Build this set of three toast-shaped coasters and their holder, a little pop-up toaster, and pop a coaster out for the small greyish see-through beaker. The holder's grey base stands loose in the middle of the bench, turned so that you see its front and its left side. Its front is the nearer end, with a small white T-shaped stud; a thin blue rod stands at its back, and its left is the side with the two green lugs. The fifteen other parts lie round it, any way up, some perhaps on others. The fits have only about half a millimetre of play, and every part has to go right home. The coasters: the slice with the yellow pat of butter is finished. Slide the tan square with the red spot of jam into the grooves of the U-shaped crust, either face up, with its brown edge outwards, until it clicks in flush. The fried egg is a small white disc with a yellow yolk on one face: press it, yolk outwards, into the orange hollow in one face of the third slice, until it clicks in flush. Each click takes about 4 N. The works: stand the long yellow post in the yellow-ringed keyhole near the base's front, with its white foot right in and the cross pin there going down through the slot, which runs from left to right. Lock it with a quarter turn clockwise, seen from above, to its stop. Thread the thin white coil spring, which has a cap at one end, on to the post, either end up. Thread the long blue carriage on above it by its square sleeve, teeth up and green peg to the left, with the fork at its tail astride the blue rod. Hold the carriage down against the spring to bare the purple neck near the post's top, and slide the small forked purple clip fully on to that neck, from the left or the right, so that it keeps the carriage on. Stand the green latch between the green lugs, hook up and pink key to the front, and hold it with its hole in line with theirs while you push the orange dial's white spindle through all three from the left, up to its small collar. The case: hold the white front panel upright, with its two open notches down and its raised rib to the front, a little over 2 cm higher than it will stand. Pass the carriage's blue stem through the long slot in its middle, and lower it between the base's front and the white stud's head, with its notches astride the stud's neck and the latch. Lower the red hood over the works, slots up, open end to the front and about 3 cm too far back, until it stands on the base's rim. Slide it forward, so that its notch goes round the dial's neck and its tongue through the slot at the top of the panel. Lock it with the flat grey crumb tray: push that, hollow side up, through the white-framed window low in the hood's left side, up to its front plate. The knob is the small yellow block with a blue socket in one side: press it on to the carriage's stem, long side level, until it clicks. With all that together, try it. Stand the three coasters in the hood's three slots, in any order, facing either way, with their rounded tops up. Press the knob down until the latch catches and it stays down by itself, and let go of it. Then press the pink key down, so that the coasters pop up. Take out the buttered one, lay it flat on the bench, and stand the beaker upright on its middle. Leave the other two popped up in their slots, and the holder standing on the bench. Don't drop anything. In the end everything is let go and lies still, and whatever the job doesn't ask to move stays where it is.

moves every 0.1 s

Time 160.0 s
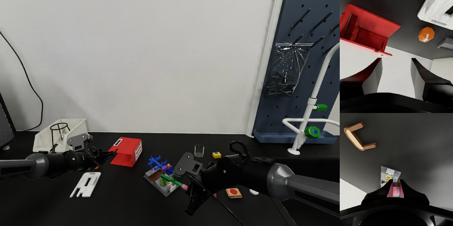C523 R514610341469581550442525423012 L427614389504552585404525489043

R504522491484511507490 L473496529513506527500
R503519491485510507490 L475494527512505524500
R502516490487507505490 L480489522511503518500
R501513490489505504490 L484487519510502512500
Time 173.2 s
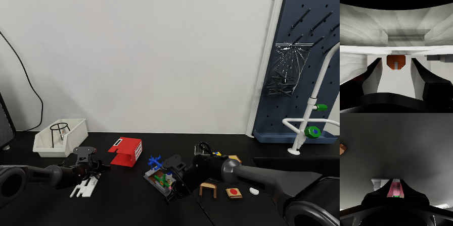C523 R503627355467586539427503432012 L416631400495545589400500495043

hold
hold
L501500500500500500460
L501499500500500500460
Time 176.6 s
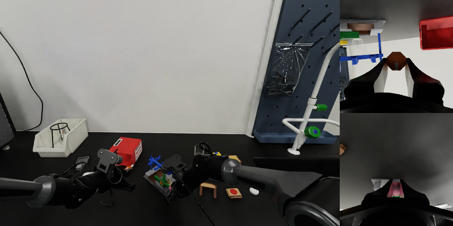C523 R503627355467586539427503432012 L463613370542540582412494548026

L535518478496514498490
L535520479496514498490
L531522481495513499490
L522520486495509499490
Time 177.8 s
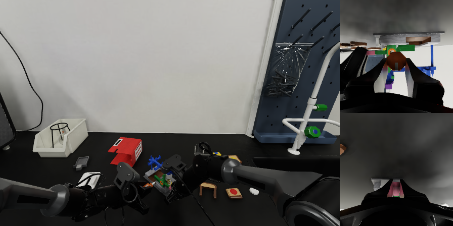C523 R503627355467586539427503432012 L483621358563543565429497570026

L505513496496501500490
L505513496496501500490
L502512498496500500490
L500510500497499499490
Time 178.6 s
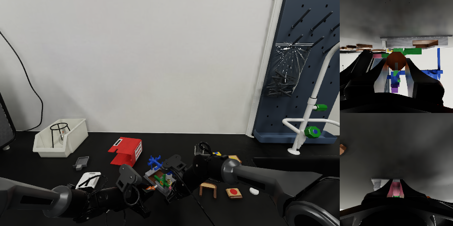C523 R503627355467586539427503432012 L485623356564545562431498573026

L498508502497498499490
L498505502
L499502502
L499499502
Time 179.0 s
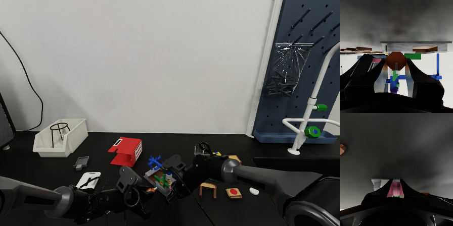C523 R503627355467586539427503432012 L484625356564546562430501572026

L499498502
L499499501
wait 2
L502498505496500496490
L503497507493500492490
L504498507492501491490
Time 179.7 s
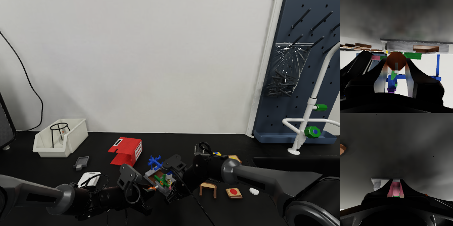C523 R503627355467586539427503432012 L485624357566545560430508571026

R500499500 L504499506493501492490
L505499505493501492490
L505498504494501493490
L505498503497501496490
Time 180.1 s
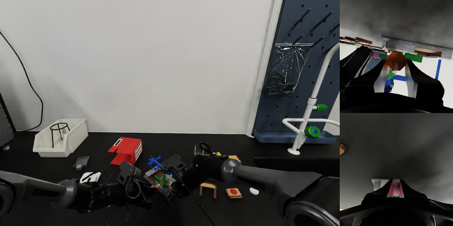C523 R503627355467586539427503432012 L487624359570544557431519570026

R500499499 L506499503
L504499502
L502499501
hold
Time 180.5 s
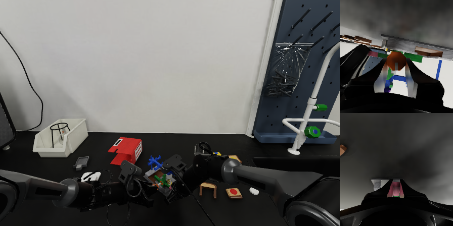C523 R503627355467586539427503432012 L488624360570544557431520570026

hold
L501499500
L502499501
L502499501
L502500501501500500490
L502501501
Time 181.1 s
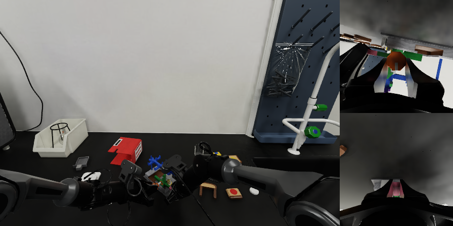C523 R503627355467586539427503432012 L488624360570543557431520570026

L503501501
L503500501
L503499501
L503500501
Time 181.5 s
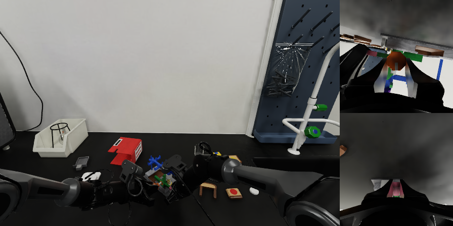C523 R503627355467586539427503432012 L488624361570543557431520570026

L503500501
L503500501
L503499502
L502499502
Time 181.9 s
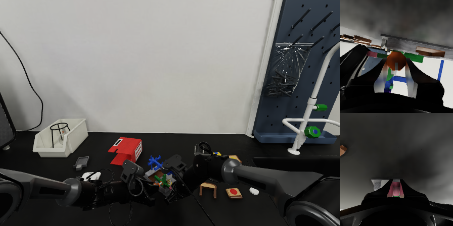C523 R503627355467586539427503432012 L489624361570543557431520570026

L502499502
L503498502
L503498502
L503498502
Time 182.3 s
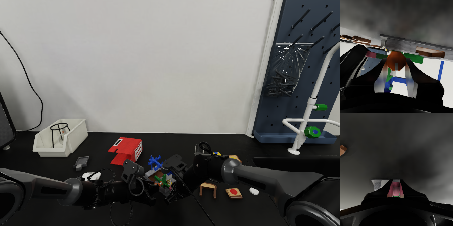C523 R503627355467586539427503432012 L489625362570543557431520570026

L503497502
L503497502
L503497502
L503497502
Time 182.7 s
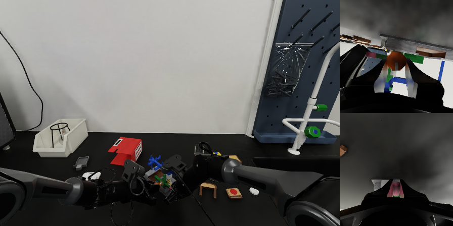C523 R503627355468586539427503432012 L490625362570543557431520570026

L503497503
L503497503
L503497502
L502497502
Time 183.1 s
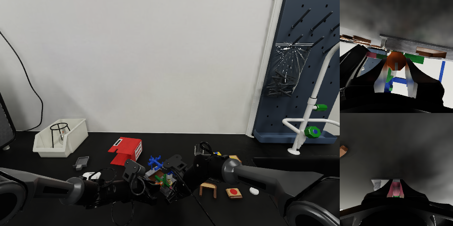C523 R503627355468586539427503432012 L490625362570543557431520570026

L501497502
L501497502
L501497502
L501498501
L500498501
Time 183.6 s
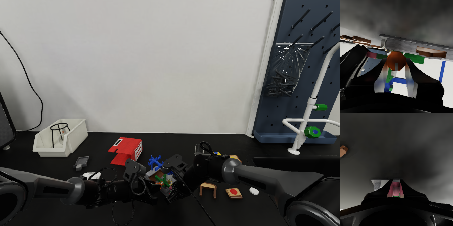C523 R503627355468586539427503432012 L490625362570544557431519570026

L500498501
L500498501
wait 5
L501499501
L501499502
L502499502
L502499502500499499490
L501499501
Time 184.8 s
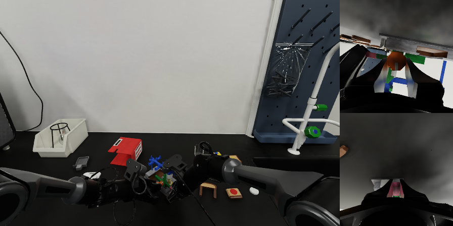C523 R503626355468586539427503432012 L491625363570543557431519570026

L502499501
L502499501
L502499501
L502499501
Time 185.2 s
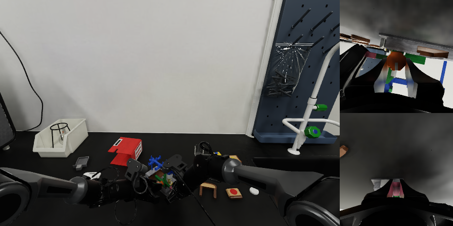C523 R503626355468586539427503432012 L492625363570543557431520569026

L502499501501499500490
L502499501
L502499501
L502499501
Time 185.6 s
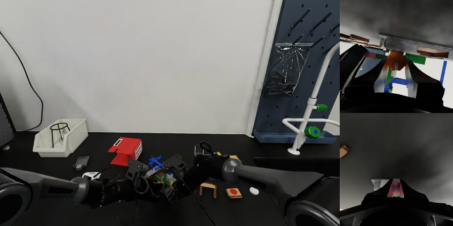C523 R504626356468586539426503432012 L492625364569543558430520569026

L502499502
L502499501
L502499501
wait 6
R500500500 L499499501
R500500501 L498499501
L498499501
hold
hold
hold
hold
hold
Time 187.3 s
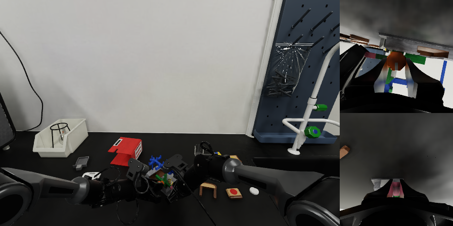C523 R504626356468586539426503432011 L493625364569543558430519569026

R500500500500499500514 L500500500500500500514
R500500500500500500514 L500499500500500500514
R500500501500500500511 L500500499500500500511
R503499505 L498504497
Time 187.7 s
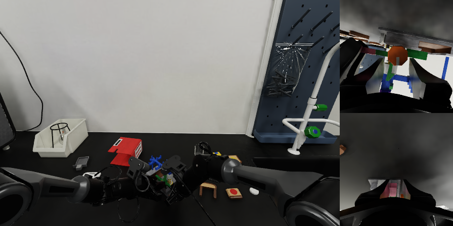C523 R503627354467587538429503430024 L493623365570541559430519569038

R504499505 L498506497
R503499505 L498505497
R503499504 L498505497
R502499504 L498505497
R502500503 L498503498
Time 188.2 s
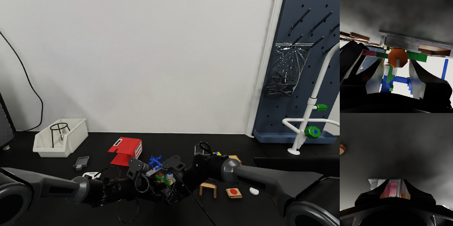C523 R503627354467587538428503430024 L493624364569542558430520569038

R502500503 L499502499
R502500503
R502500502
hold
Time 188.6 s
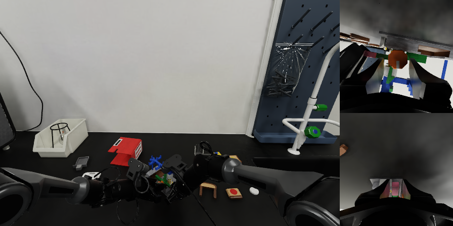C523 R503626355467586539428503431024 L493624364569543558430520569038

hold
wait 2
R504491495 L495496496
R508481491 L490493491
R511473488499501501500 L486491489
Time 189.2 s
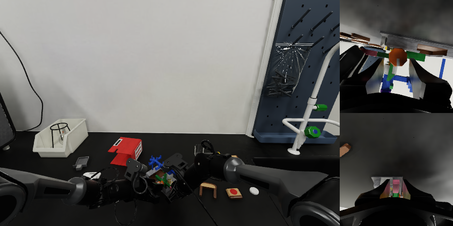C523 R504625355467586539427504431024 L491624363569543558430520568038

R513469486498502503500 L484489488
R510469488495506508540 L485489488
R507469490493510512540 L487490488500500499500
R503468492491513516540 L482490493500498499489
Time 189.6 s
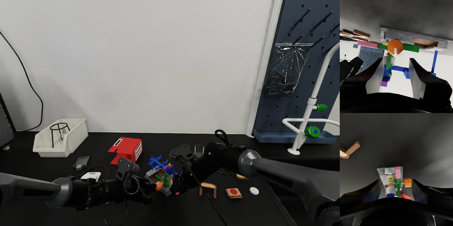C523 R507613353463584540422496437064 L485619359568543560429519567035

R500466494491514519528 L476491498500496499489
R499463496491513520516 L471492503501493499494
R498460498492512521505 L469493506502490499500
R496458499493511521500 L469494509503488500500
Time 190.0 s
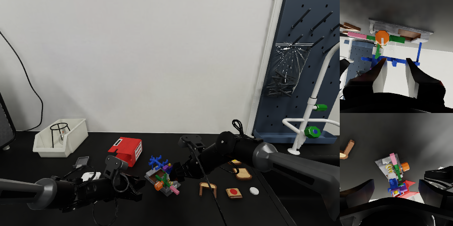C523 R509602354453578541416475452085 L476615360562541566423518561027

R495456500493511522500 L467495511504487501500
R494455502493510523500 L465497513504486502500
R494454503492509523500 L464498513504485503500
R493454503492508524500 L464499514503485503500
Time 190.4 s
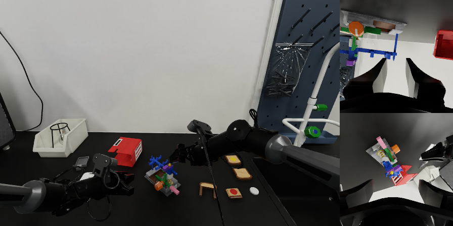C523 R509590357444570544417457464085 L466613363552539576415514551027

R492453503492507524500 L463499514503485503500
R492453503492505525500 L463499515502486503500
R491453503492504525500 L463500515502486504500
R491454503492503526500 L463500516502486504500
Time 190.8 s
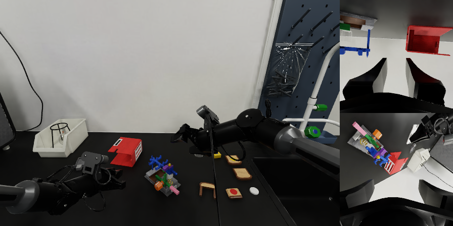C523 R509575361432557546429434476085 L452612368534539586406509533027

R490457503491502526500 L463500517502486504500
R490461503489501526500 L463500518502486504500
R490465503488500526500 L463499519502486504500
R489469502487498526500 L464502520501487504500
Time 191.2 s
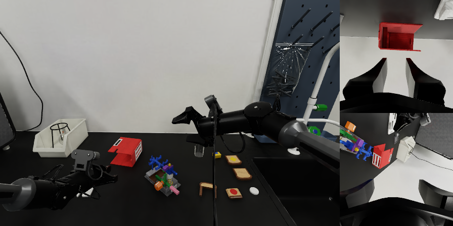C523 R509564365424544547444419485085 L440612372519539590402506519027

R489471500487497526500 L465505520500487504500
R490479497491496519500 L477506515500492504500
R491481495490496519500 L481507514499493504500
R491482495490495519500 L482508514499493503500
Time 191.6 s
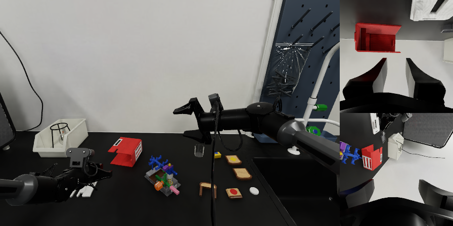C523 R508558368417533546462408496085 L430613376505541591400503505027

R491483494491495518500 L484507513499494503500
R492485493492494515500 L487509511499496503500
R492487491493494513500 L490510509499498503500
R492488490494493512500 L492511509
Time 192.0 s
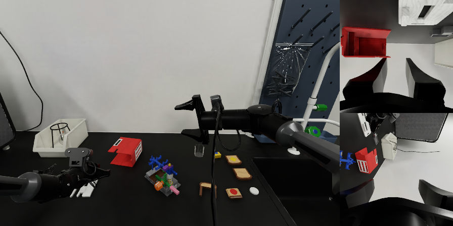C523 R508557369415527545472404503085 L426616378499544590400502498027

R492489490495493511500 L494510508499500502500
R492489490495493511500 L495509508
R492490490495494511500 L496507508500500502500
R493489489495494511500 L496508508
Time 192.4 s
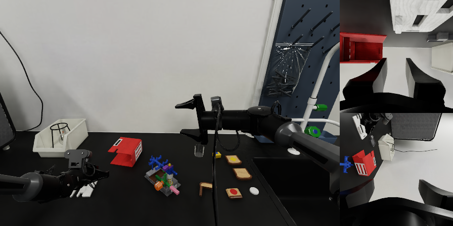C523 R508556370413524544477403507085 L424619379498545589400502497027

R493490489496494510500 L497506508500500502500
R493492489496493508500 L498504507
R493492488497493507500 L499501507
R493492488498493507500 L500501506501501502500
